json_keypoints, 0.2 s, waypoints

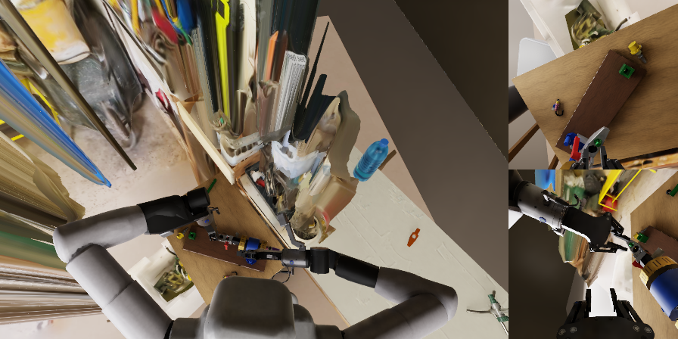R 256 55 186, 6 97 -24, 32 -25 -91, 27. L 332 158 122, -9 -18 -98, 94 30 -15, 17. Camera 37 12 1202, 47 2 -88, 5 -100 1
{"right": {"points": [249.2, -61.0, 214.8, 248.8, 61.0, 207.1, 263.9, 49.3, 164.1]}, "left": {"points": [343.7, 179.6, 239.9, 350.0, 163.9, 119.7, 314.8, 152.6, 125.1]}}

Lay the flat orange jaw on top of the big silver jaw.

{"right": {"points": [251.1, -74.4, 223.4, 254.0, 47.1, 210.9, 268.7, 33.9, 169.6]}, "left": {"points": [344.9, 180.7, 250.4, 351.2, 163.2, 130.4, 316.0, 151.9, 136.0]}}
